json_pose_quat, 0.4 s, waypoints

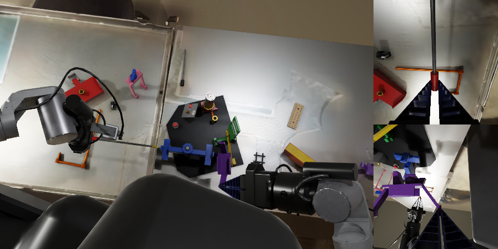R 196 -85 206, -13 68 -72, -93 -34 -16, 5. L 199 349 93, 0 0 -100, -97 -23 0, 14. Camera 140 -1 973, 23 9 -97, 35 -94 0
{"right": {"position": [0.196, -0.085, 0.206], "rotation": [0.270, -0.777, 0.505, 0.260], "gripper": 0.005}, "left": {"position": [0.199, 0.349, 0.093], "rotation": [0.002, 0.785, -0.620, 0.000], "gripper": 0.014}}

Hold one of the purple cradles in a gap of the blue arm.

{"right": {"position": [0.203, 0.072, 0.200], "rotation": [0.314, -0.692, 0.532, 0.375], "gripper": 0.000}, "left": {"rotation": [0.002, 0.785, -0.619, 0.000], "gripper": 0.000}}
